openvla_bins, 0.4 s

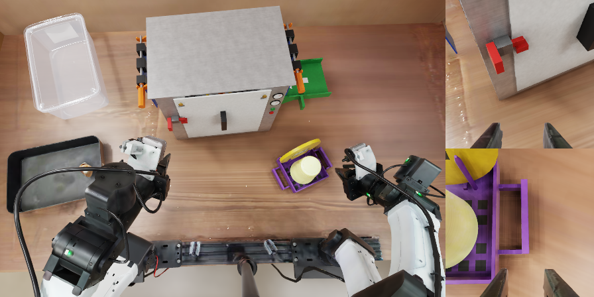R 337 60 724, -24 -30 92, 91 -39 11, 21. L -137 19 575, 26 -56 79, 95 31 -9, 26. Camera 783, -1 -30 -96

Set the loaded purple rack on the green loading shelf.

128 128 128 128 128 128 53 128 128 128 128 128 128 69
